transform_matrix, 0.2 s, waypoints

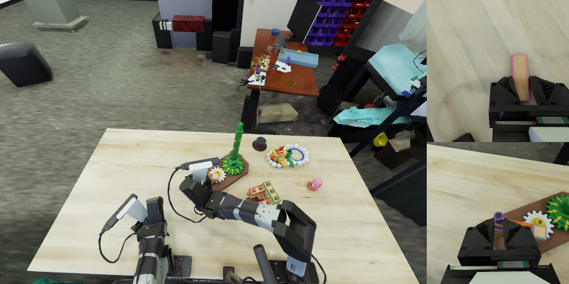R 343 158 127, 83 24 -50, 28 -96 -1, 15. L 170 391 24, 33 63 -71, 88 -47 -1, 31. Camera -58 76 865, 63 1 -78, 4 -100 2
right matrix: 0.479 0.276 0.833 0.343 0.131 -0.961 0.244 0.158 0.868 -0.008 -0.496 0.127; gripper: 0.015
left matrix: 0.335 0.884 0.326 0.170 0.625 -0.467 0.625 0.391 0.705 -0.006 -0.709 0.024; gripper: 0.031

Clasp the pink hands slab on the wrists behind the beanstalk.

right matrix: 0.481 0.282 0.830 0.355 0.138 -0.959 0.246 0.160 0.866 -0.004 -0.501 0.128; gripper: 0.012
left matrix: 0.336 0.884 0.324 0.169 0.626 -0.467 0.625 0.390 0.704 -0.007 -0.710 0.022; gripper: 0.000
